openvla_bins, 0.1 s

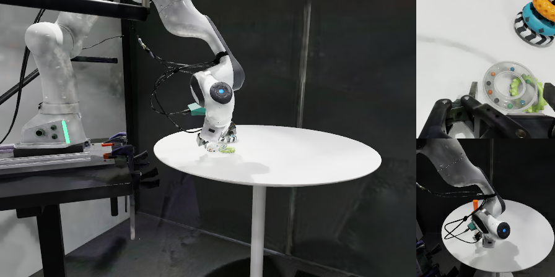R 29 17 1256, -3 44 90, 93 -31 19, 88. Camera 345, 0 -97 -23

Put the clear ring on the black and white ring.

128 128 129 128 128 128 255
